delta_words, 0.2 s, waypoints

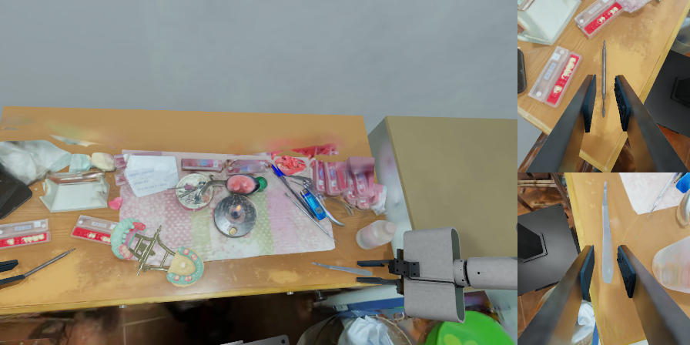R 357 715 95, -57 81 9, 16 0 99, 25. L -297 676 74, 48 81 32, 56 -1 -83, 19. Camera 733, 17 91 39, 98 -18 0

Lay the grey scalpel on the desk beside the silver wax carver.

R down 2 tipaway 0 open 1 L left 1 up 9 tipaway 0 open 1
